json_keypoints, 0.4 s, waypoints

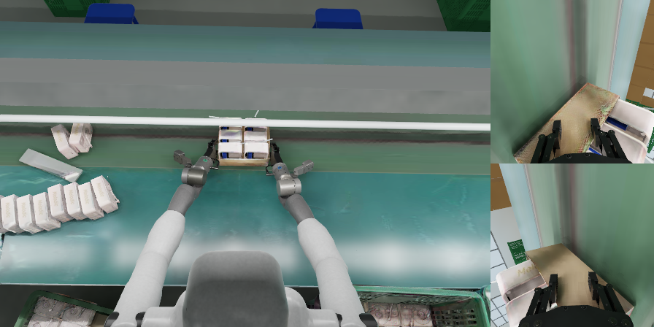R 677 -128 40, 85 17 -49, -50 1 -87, 40. L 683 106 43, 79 -21 -57, 58 -1 81, 39. Camera 22 1 1258, 44 -1 -90, 1 -100 2
{"right": {"points": [574.0, -148.2, 99.4, 691.5, -128.1, 66.3, 661.6, -127.8, 14.5]}, "left": {"points": [587.6, 131.4, 112.1, 700.0, 105.8, 67.5, 665.2, 106.4, 19.3]}}

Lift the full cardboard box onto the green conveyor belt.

{"right": {"points": [576.8, -134.6, 92.9, 694.0, -110.9, 61.4, 664.6, -110.9, 9.1]}, "left": {"points": [588.6, 121.6, 103.7, 700.9, 92.7, 60.8, 666.6, 93.4, 11.9]}}
